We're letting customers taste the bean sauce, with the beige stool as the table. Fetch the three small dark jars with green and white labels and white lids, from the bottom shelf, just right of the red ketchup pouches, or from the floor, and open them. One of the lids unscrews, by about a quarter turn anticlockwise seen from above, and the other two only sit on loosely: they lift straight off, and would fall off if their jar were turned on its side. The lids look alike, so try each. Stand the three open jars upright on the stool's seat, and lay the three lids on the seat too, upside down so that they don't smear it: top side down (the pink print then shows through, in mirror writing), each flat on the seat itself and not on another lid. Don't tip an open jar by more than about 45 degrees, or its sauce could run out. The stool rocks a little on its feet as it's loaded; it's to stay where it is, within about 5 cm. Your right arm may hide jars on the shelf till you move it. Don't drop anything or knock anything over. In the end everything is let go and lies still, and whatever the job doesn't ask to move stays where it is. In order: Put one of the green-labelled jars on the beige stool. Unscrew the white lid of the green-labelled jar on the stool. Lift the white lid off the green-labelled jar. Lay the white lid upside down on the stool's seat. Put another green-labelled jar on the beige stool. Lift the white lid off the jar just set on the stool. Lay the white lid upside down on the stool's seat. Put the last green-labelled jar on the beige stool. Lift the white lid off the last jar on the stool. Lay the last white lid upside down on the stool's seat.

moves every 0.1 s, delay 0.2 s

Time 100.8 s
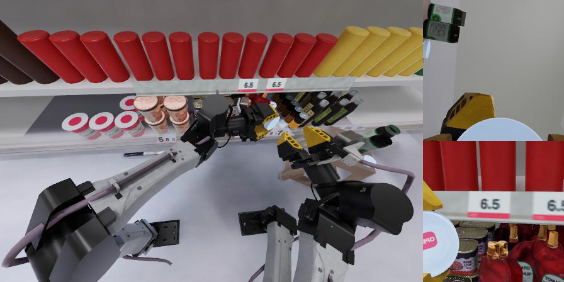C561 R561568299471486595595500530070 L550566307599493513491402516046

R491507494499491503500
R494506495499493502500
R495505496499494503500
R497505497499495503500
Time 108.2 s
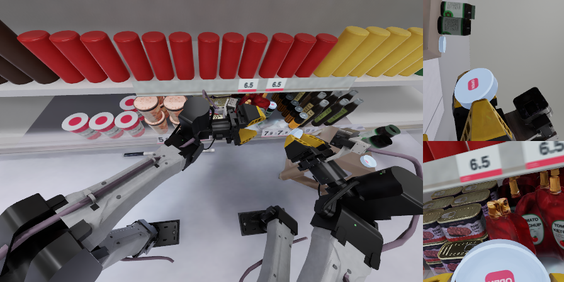C561 R567575299472511595593526524046 L539569304600496508496400501069

R540508508483516498490 L480510484530507506500
R541509507482517499490 L480508484531507506500
R541510507482517500490 L480508484531507506500
R541510506481517500490 L481507485532508505500
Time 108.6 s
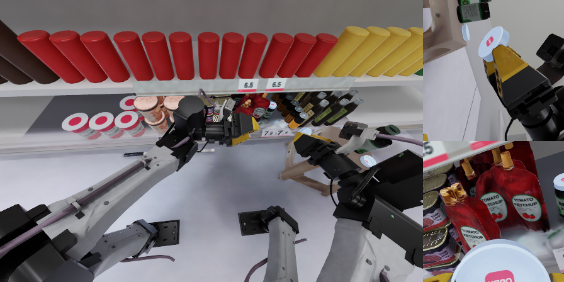C561 R577578302486530594595531505046 L535573300600504500504402478069

R540510505481517501490 L481506486534508504500
R539511505481517501490 L482504487534508504500
R538511504480517501490 L482501487535508503500
R537511504480517502490 L482497488537508502500
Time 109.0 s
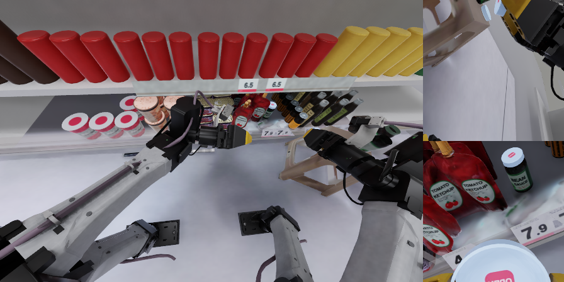C561 R588581304500549587593533482046 L530579296599514494510410457069

R536510505480517503490 L483494489538509502500
R536511504480517504490 L483493490538509502500
R536511504480518504490 L484494491539509501500
R535509503481518503490 L483495492538509501500
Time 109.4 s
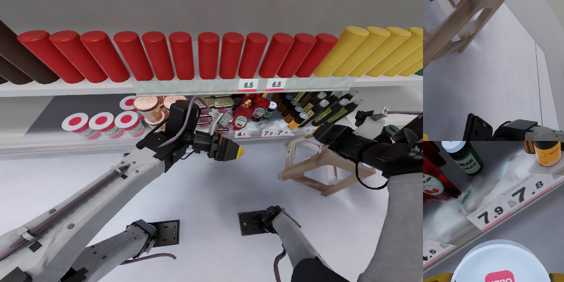C561 R600585305511568573587529460046 L525583291597524490512424436069

R535510503481518503490 L483496492537508502500
R535510503481518504490 L484497493537508502500
R535511503480518504490 L484498494537507503500
R536511504481518503490 L483500495536507504500
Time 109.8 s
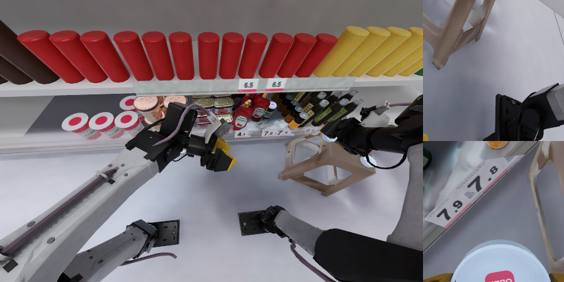C561 R610587307518582554578522441046 L521585286594531488507445417069

R538512504481517503490 L483501496536506504500
R540512503485514502490 L483502496535506505500
R542512503489511501490 L483505495532506505500
R529509499493508501490 L486506497523504504500
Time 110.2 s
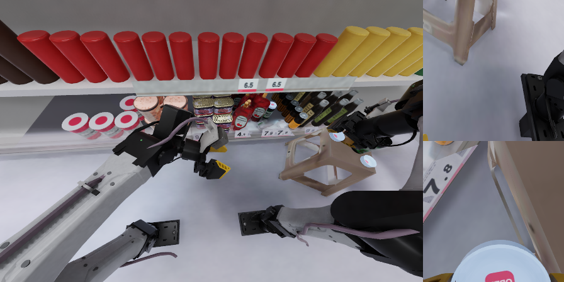C561 R621590309520592533567511426046 L517586283592538491502473404069

R527512496496506500490 L490507500514502503500
R524514495498504501490 L493508500507500503500
R525515497498503501490 L493507499503499502500
R520514498 L494507499
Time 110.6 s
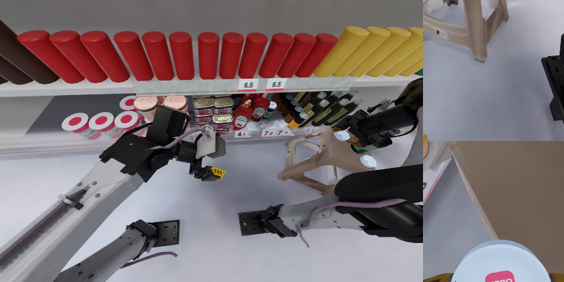C561 R629593311522594525562507422046 L515586282591542495497495400069

R512514499 L494506498
R508513499 L495504499
R506516497 L497502499
R503521494498500503490
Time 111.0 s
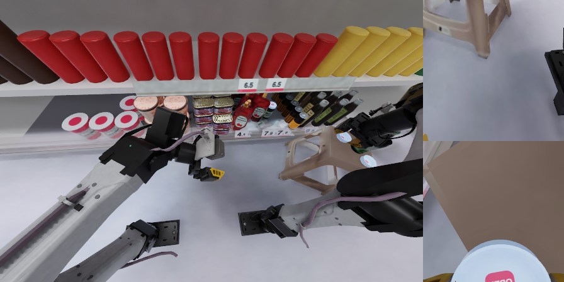C561 R634596311523594525560506421046 L514588282590543496497497400069

R502520493498500503490
R501518493498500502490
R500515493
R499512493
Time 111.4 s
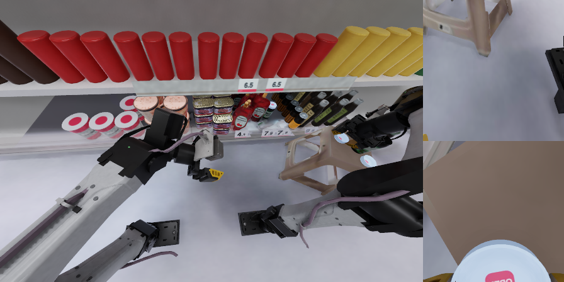C561 R636600312523594525561506421046 L513588282590543497498497400069

R499507493
R499504493
R499503493
R499503493
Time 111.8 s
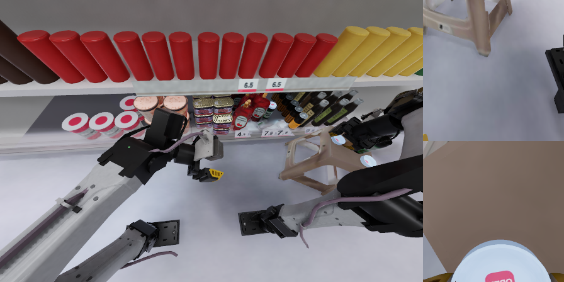C561 R636603312522594524561506421046 L513588282590543497498497400069

R499502493
R499503492
R499502493
R499502496
R499502498
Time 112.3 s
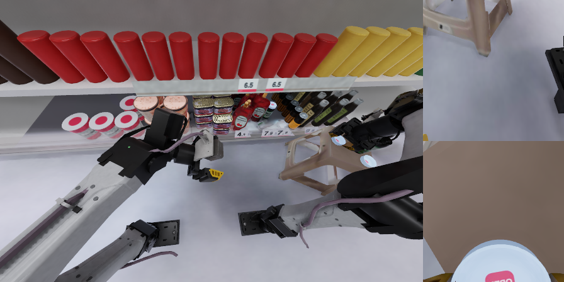C561 R636603311523594524561506421046 L513588282590543497498497400069

R499502499
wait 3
R500501500499500501517
R500501500499500501517
R500501500500500501511
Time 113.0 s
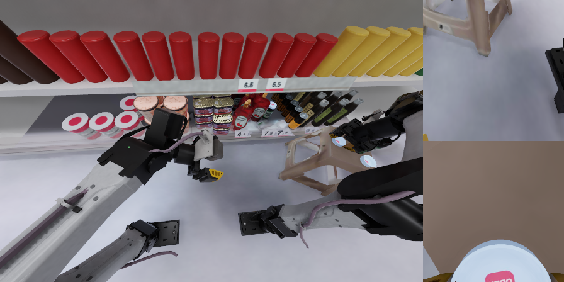C561 R636603310522595524561505421048 L513588282590543497498497400069

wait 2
R500500502
R500493501
R500485500
R498472501
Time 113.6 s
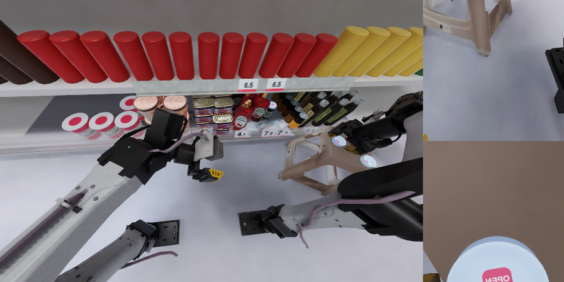C561 R635604309522595523560505420061 L513588282590543497498497400069

R497463503
R491462506504498497500
R486464510506496496500
R480472516510492494500
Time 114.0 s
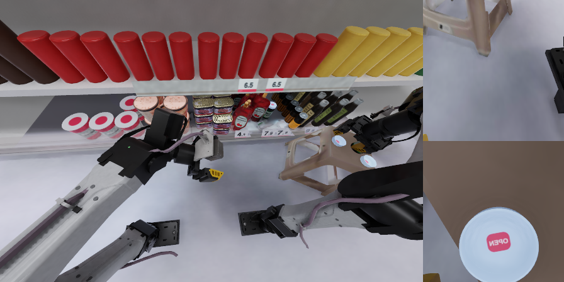C561 R634595307521595522560506420061 L513588282590543497498497400069

R474474523514487491500
R469479525517484489500
R467487523517482490500
R467499523516482491500
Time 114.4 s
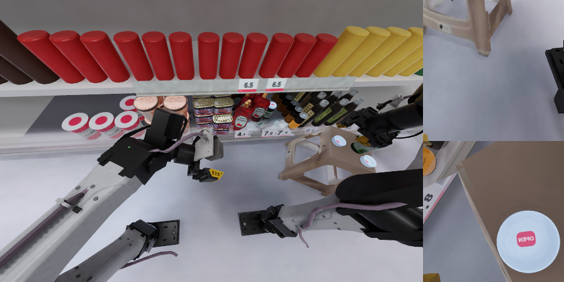C561 R630588312526590534566509426061 L513588282590543497498497400069

R467506523515481492500
R465511522514481492500
R465513522514481492500
R464516522514481492500
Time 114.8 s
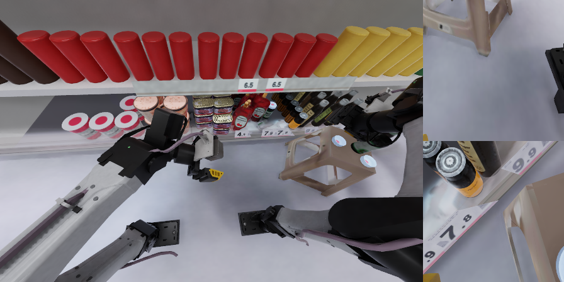C561 R623588320529578555579513440061 L513588282590543497498497400069

R465518522514480492500
R465523521514480492500
R465525520514481492500
R464529518513481492500
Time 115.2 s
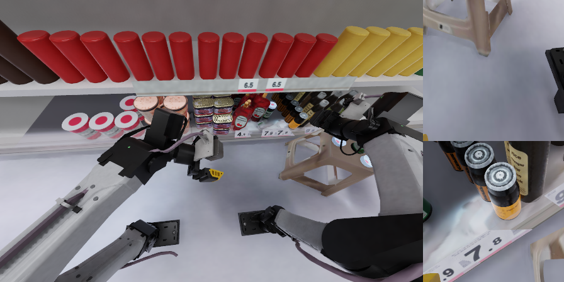C561 R615594327526563573590512457061 L513588282590543497498497400069

R465530517512482493500
R467532516510483493500
R469533516510484494500
R472539520507483495500
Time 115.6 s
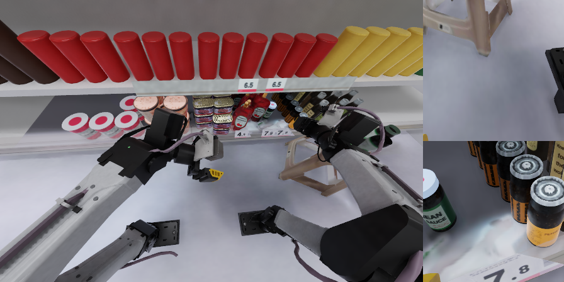C561 R608603334519546587597507475061 L513588282590543497498497400069

R473544521505482497500
R475539526504480498500
R476533530503478498500
R479521521502483499500
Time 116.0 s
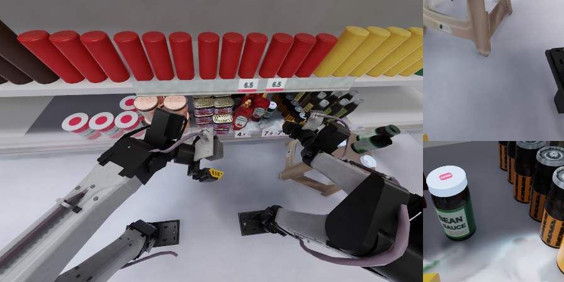C561 R603613341509534594600501490061 L513588282590543497498497400069

R484506525503483499500
R489493530505483498500
R491494532505483498500
R490498522503487499500
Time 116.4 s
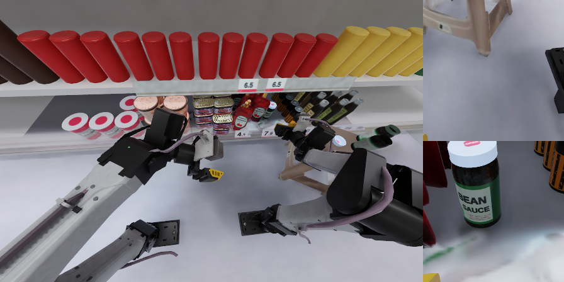C561 R600622347494534594600502506061 L513588282590543497498497400069

R490499518502488499500
R491498517501489500500
R493497518502490499500
R493498516502491499500
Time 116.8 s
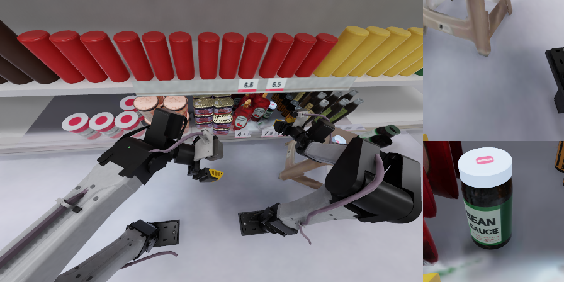C561 R599623353483533593598501517061 L513588282590543497498497400069

R493499515502492500500
R494499514501492500500
R494499514501492500500
R494498514502493499500
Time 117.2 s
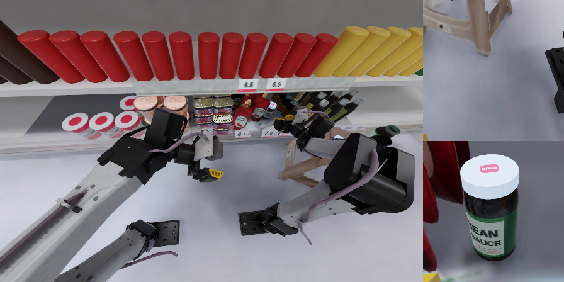C561 R599623357477532592597501524061 L513588282590543497498497400069

R494497511502494499500
R494498507501496500500
R494498506501497500500
R495498506
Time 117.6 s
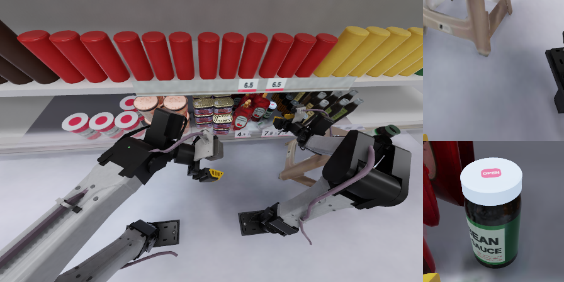C561 R599623359473532591596501528061 L513588282590543497498497400069

R495498506
R495498506
R495499505
R495500504
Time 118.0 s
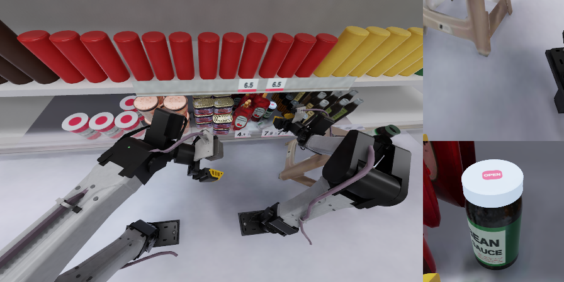C561 R599623360473531591596500529061 L513588282590543497498497400069

R497500502
hold
hold
hold
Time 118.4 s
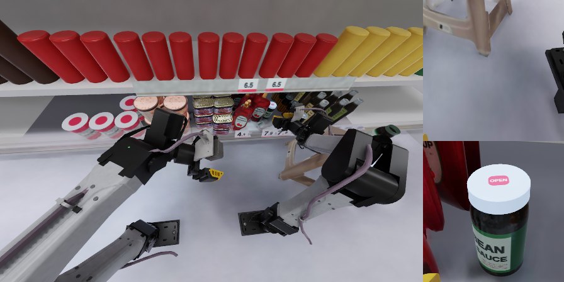C561 R597623361471531591595500530061 L513588282590543497498497400069

hold
R498504506500498500500
R497509512500497500500
R495513516500495500500
R494515516500494500500
R495513517500494500500
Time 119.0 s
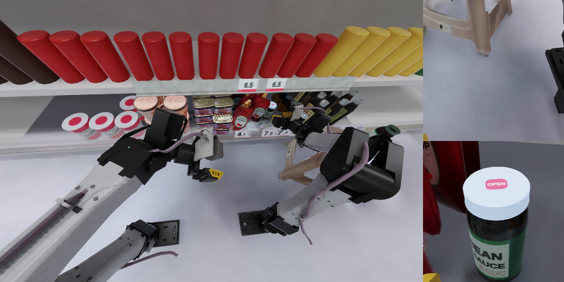C561 R597624363469531590595501532061 L513588282590543497498497400070

R494512517500494500500
R493511517501495500500
R491511517501496500500
R494507511
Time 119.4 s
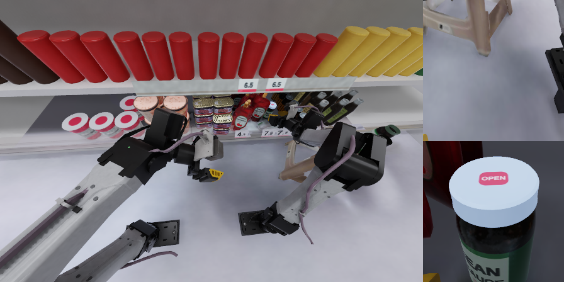C561 R596629369464531588593501538061 L513588282590543497498497400070

R494504511
R496501511
R495502512501499499500
R497502509
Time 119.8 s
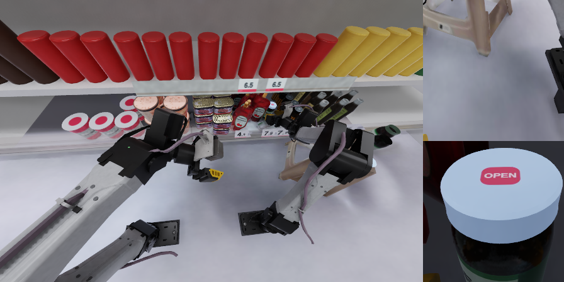C561 R593632374461531586591502541061 L513588282590543497498497400070

R499503508
R499504507
R499505507
R498506508
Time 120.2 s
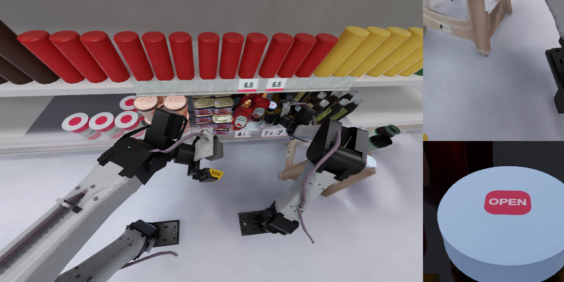C561 R592632377459530586590500543061 L513588282590543497498497400070

R499505508
R501504506
R503503504
R504502503
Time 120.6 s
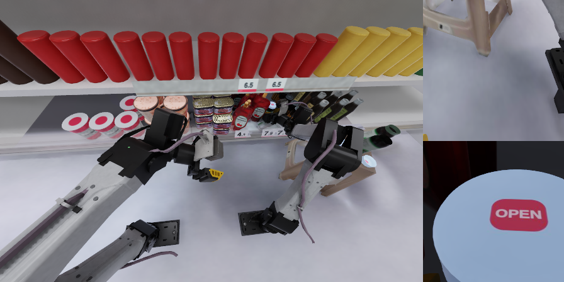C561 R590633379458531586590500544061 L513588282590543497498497400070

R504502502
R504502501
R504502501
R503502501
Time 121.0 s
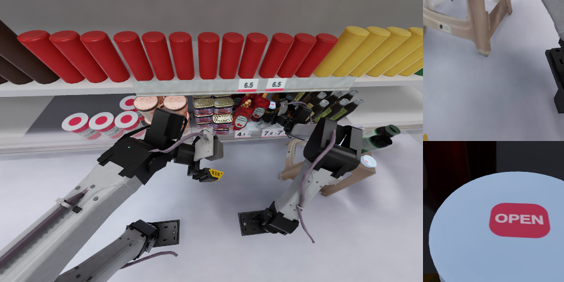C561 R590634379458531586590500544061 L513588282590543497498497400070

R502502501
hold
hold
hold
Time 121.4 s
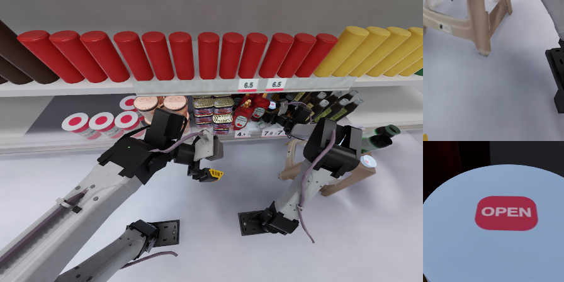C561 R591634379460531586591500542061 L513588282590543497498497400070

hold
hold
R500499500500499500473
R500500499500499500473
R500499500500499500487
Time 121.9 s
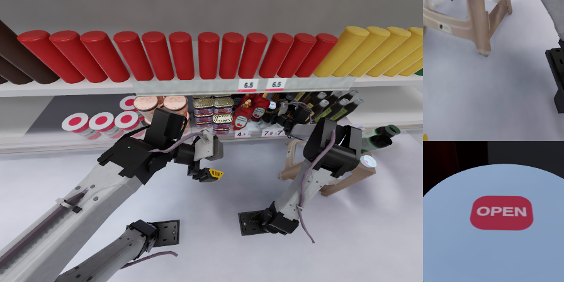C561 R591634380460531586591500541054 L513588282590543497498497400070

R499499499500499500492
R499499499500499500492
R499499499500499500492
R500491497500500500490
R501483495
R505474485501504500490
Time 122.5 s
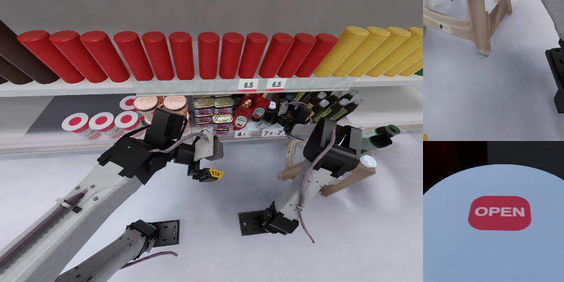C561 R591634380461531586591501541043 L513588282590543497498497400070

R510465476501508500490
R512459467502511499490
R517451465504514499490
R521449462506517498490
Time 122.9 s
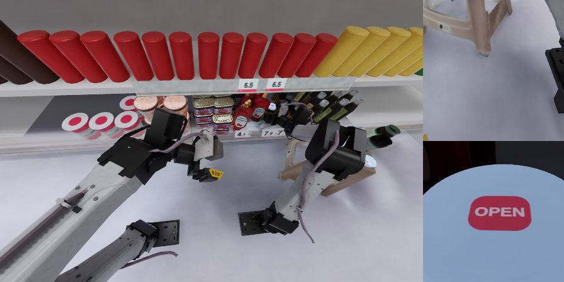C561 R590634375462535586592504539043 L513588282590543497498497400070

R520450461507518497490
R516457459506518497490
R513465457506517498490
R511469456506515498490
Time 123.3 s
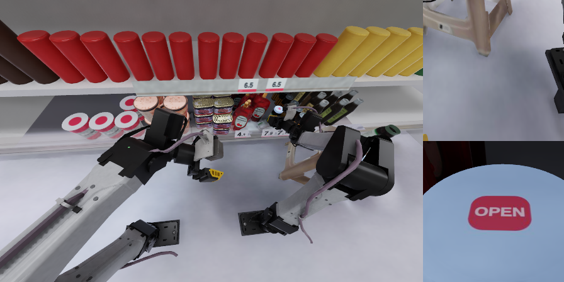C561 R593627363475536590597503526043 L513588282590543497498497400070

R510471455505514498490
R506470456505511497490
R503468456506509497490
R496470458506504497490
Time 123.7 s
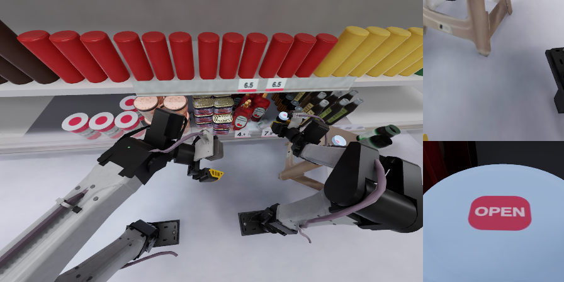C561 R594623349487536592599503513043 L513588282590543497498497400070

R489475459505500498490
R479480463505493498490
R471481466506486498490
R465481468506482497490
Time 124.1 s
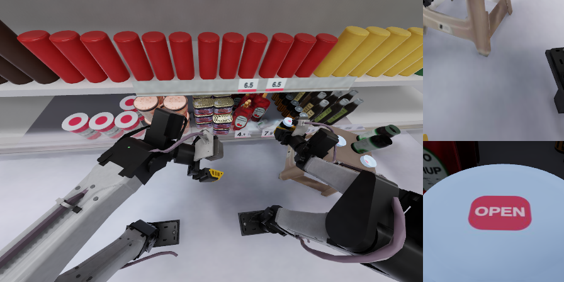C561 R591618336490536593600503509043 L513588282590543497498497400070

R462482469507480497490
R461481469508479496490
R460482469508478497490
R460484468508478497490
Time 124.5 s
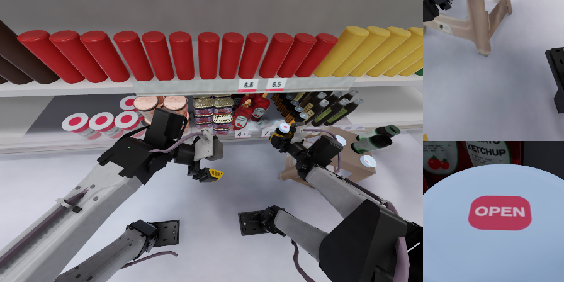C561 R581617326476536590597505524043 L513588282590543497498497400070

R460484468508478497490
R460485468509478497490
R459485469510477497490
R458486469510477497490
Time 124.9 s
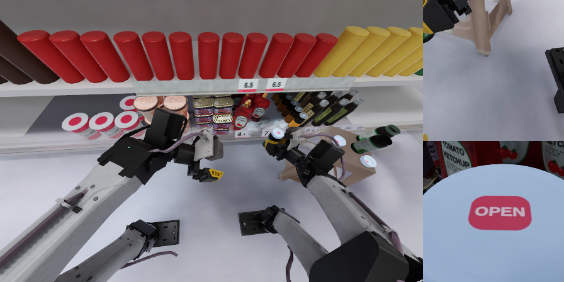C561 R570615317458536583590507542043 L513588282590543497498497400070

R458486468510477497490
R457485469510476497490
R457484470511475498490
R458482472513476498490
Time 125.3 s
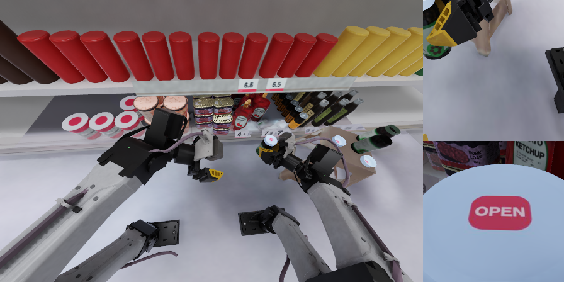C561 R559614307443536573581509558043 L513588282590543497498497400070

R460477473515476498490
R460475473515477499490
R461476474515477500490
R462476474514477501490
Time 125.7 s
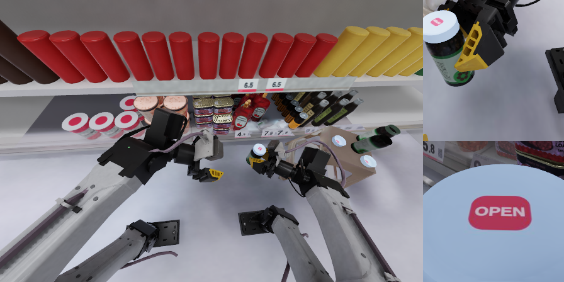C561 R546615297428537558566511575043 L513588282590543497498497400070

R462477474512478502490
R474478483512484502490
R477479484511487503490
R477481484508487504490
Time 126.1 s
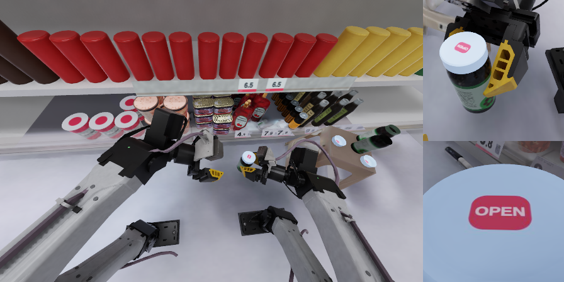C561 R534613289417536543548507587042 L513588282590543497498497400070

R475482482507487504490
R482485487505491505490
R484486492504494505490
R485490494503495505490
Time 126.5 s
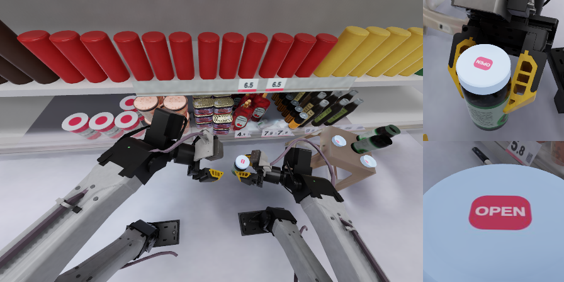C561 R528611285413535534537502593042 L513588282590543497498497400070

R485494492500496505490
R487498491497497504490
R488500492496498504490
R489500493497498503490
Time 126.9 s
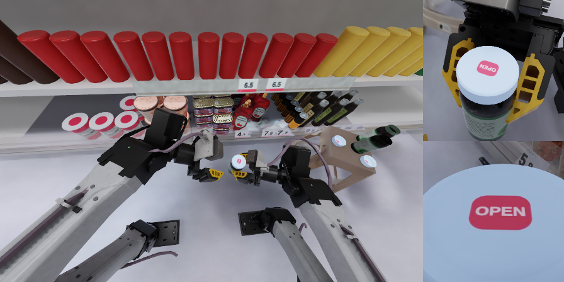C561 R524608285411532531532497595042 L513588282590543497498497400070

R489500493497498503490
R491500493498498503490
R494500494499499503490
R497501494
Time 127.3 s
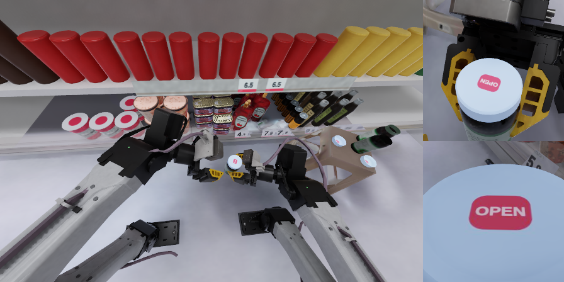C561 R520607284410532529530499595042 L513588282590543497498497400070

R498500494
R498500494
R498499494
R498499495
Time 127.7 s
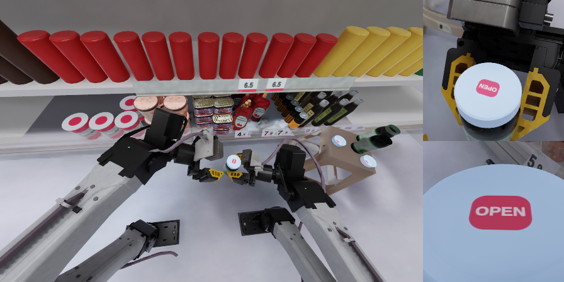C561 R520608284410532529531500595042 L513588282590543497498497400070

R498498496
R498498497
R499498498
hold
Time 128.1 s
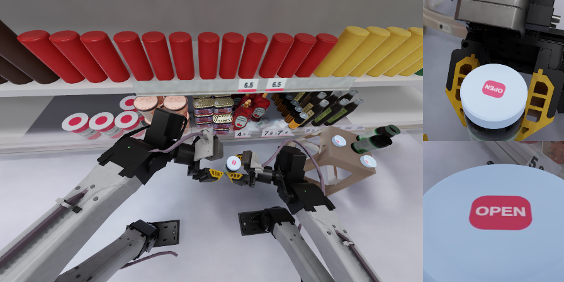C561 R519608283409531529531500595042 L513588282590543497498497400070

hold
hold
hold
hold
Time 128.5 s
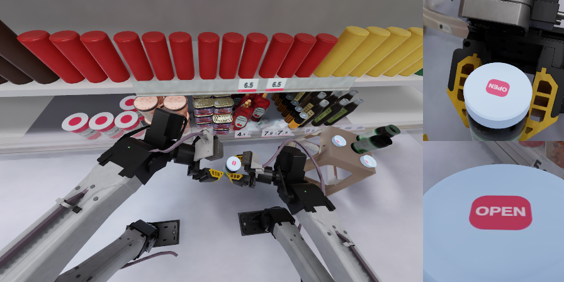C561 R519607283409530528530500596042 L513588282590543497498497400070

hold
L506502500
L512504500
L517507500
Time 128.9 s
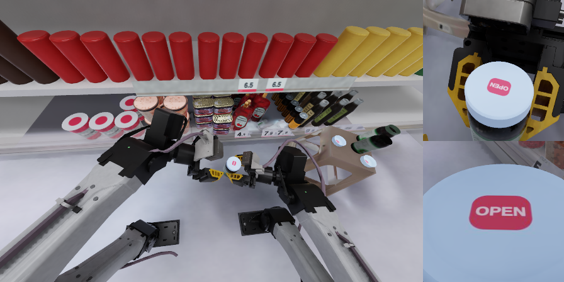C561 R519607283409529528530500596042 L513588282590543497498498400070

L520512499497500502500
L520514500496499503500
L518517502496498504500
L515517502496498504500
